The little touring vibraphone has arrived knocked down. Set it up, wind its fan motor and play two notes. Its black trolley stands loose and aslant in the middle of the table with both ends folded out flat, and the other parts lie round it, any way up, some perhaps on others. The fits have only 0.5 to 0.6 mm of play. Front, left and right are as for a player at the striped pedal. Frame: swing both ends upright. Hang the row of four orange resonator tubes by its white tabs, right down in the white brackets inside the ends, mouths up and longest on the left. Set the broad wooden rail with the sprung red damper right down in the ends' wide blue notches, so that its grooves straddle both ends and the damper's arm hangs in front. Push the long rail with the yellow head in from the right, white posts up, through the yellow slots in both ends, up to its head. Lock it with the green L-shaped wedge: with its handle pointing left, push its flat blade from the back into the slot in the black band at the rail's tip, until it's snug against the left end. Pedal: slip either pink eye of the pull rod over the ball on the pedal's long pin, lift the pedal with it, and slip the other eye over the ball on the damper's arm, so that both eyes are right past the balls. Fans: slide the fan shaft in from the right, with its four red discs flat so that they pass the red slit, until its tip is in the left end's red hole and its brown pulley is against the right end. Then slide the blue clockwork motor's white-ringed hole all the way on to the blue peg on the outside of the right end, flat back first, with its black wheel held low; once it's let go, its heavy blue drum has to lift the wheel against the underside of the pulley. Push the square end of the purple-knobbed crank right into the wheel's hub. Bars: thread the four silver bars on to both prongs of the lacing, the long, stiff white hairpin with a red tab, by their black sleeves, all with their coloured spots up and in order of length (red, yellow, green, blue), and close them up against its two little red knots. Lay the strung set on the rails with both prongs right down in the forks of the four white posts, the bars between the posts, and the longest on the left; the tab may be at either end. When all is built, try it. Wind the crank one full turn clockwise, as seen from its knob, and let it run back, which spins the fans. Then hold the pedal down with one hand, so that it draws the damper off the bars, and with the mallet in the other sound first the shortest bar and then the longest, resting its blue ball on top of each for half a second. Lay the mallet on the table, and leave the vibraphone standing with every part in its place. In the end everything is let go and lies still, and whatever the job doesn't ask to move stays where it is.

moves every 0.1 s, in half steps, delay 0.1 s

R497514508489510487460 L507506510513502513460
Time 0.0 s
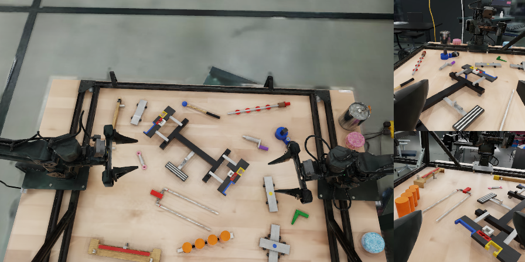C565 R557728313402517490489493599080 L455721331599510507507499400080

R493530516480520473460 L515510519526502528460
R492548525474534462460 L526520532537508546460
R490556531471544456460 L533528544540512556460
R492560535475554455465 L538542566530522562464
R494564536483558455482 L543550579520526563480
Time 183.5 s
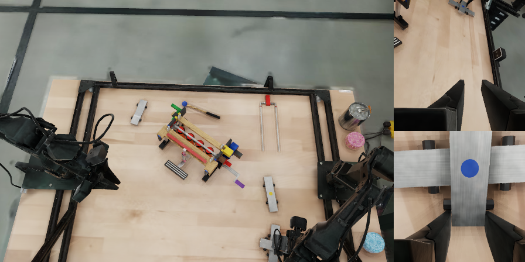C565 R573767263495600502525499597028 L445709303573558464492454412015

R500500500500500500474
R500474502
R500446502
R502434500
R502440500
R500466500
R498488500
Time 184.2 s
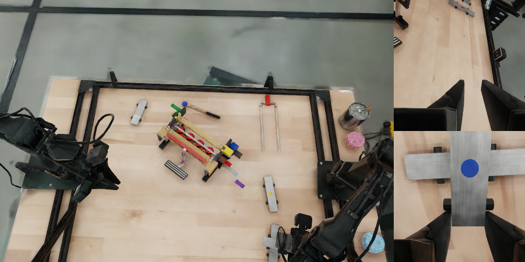C565 R573755264495600502526499597028 L445709303573558464492454412015

hold
hold
R486498527502498498490
R471494556502496498490
R466494590504492496490
R467492606504490494490
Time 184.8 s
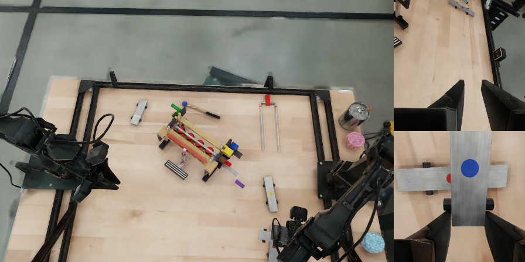C565 R569753271496600503524498597028 L445709303573558464492454412015

R475492618501490492490
R485492619499488492490
R500496620500490494490
R510496622498488494490
R526496619498488494490
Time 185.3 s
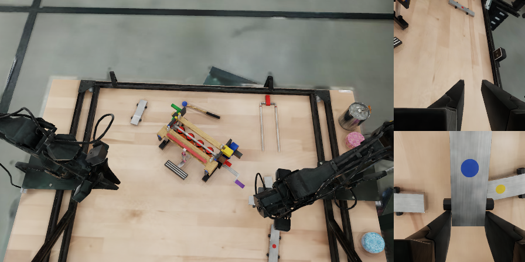C565 R565751300502600502515497599028 L445709303573558464492454412015

R537496616496488494490
R547508609496488496490
R551518609496492500490
R546532599502494504490
R540542592506498506490
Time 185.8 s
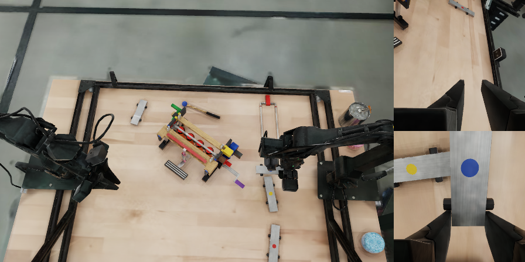C565 R575753328504600498507501600028 L445709303573558464492454412015

R530550564506500506490
R521552545
R509546523
R503540516
R500522506
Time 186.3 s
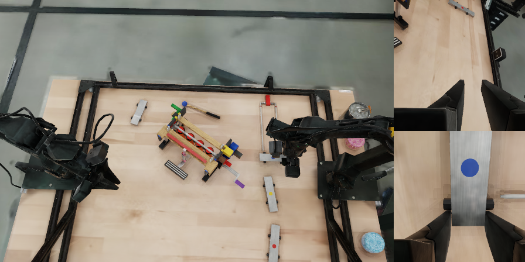C565 R581765341501600501507498600028 L445709303573558464492454412015

R502508500
hold
hold
hold
hold
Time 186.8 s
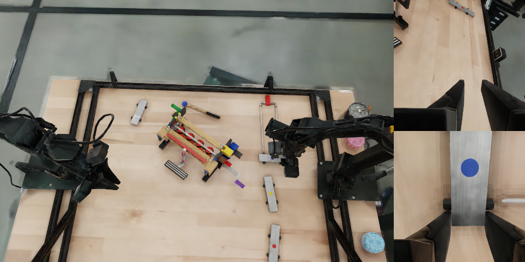C565 R581767341501600501507499600028 L445709303573558464492454412015

R498504502
R498506504
R500510502
R502510502
R500506502
R500500500
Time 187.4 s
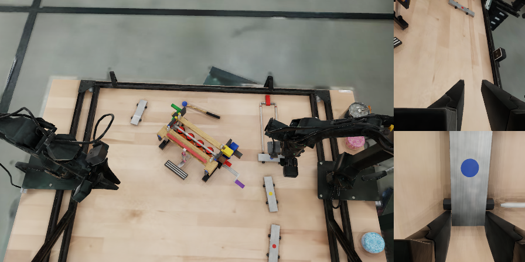C565 R580768342500600501507499600028 L445709303573558464492454412015

hold
R500498500
hold
hold
hold
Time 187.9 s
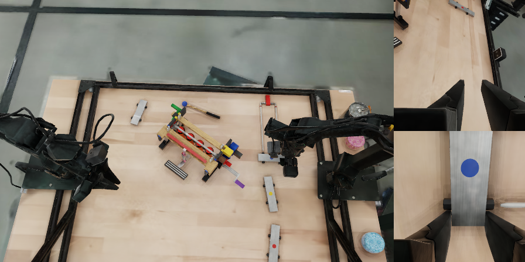C565 R580768342500600501507499600028 L445709303573558464492454412015

hold
R500498504
R503498508498498502490
R503498510
R504500506
R502500506
R503500508
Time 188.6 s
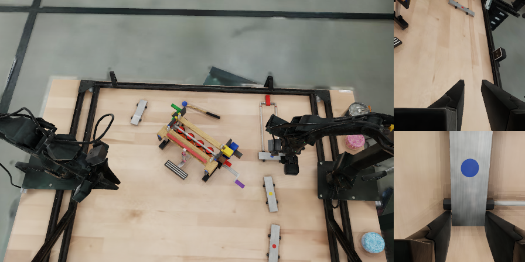C565 R581767343500600500506500600028 L445709303573558464492454412015

R503500510
R501500510
R499500510
R501502508
R501500510
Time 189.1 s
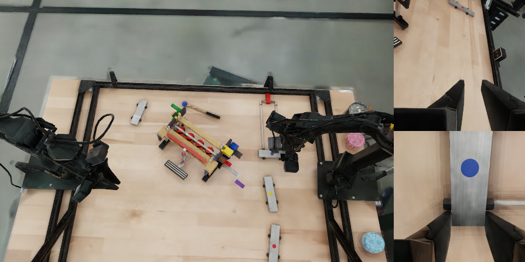C565 R581767346500600500506500600028 L445709303573558464492454412015

R501500510
R500500506
hold
hold
hold
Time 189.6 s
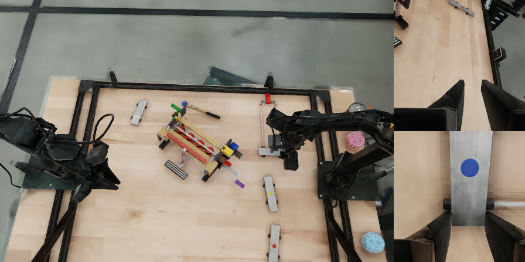C565 R581767347499600500506500600028 L445709303573558464492454412015

hold
R503502510
R505500520
R504500532
R502498538
R503498542
R503498542
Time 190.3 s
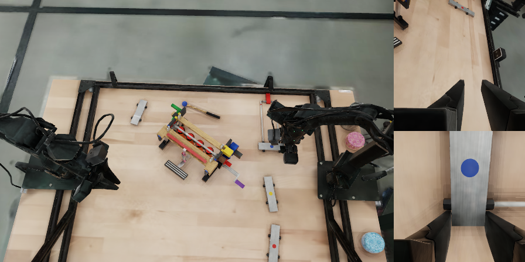C565 R582767354499600500506500600028 L445709303573558464492454412015

R503500540
R503498540
R502500524
R499500508
hold
